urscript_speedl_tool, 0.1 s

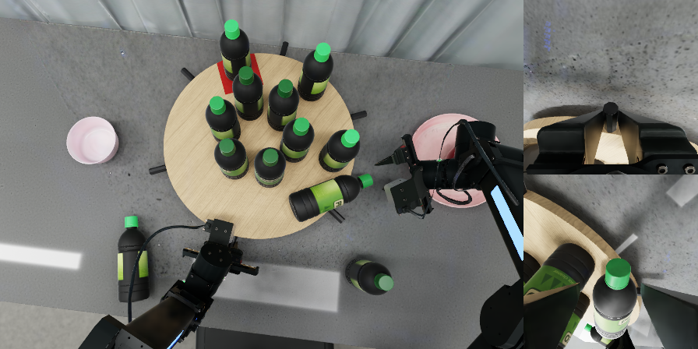R 262 738 132, -60 79 11, 37 39 -84, 57. L -75 823 -18, 27 86 44, -95 17 25, 16. Camera 853, -1 98 18, 100 1 0

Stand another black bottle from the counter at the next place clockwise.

speedl(in_tool([0.000, 0.000, 0.000, 0.00, 0.00, 0.00]), a=5) # right
rq_move(84) # right
speedl(in_tool([0.003, -0.033, 0.005, -0.08, -0.05, -0.12]), a=5) # left
rq_move(251) # left
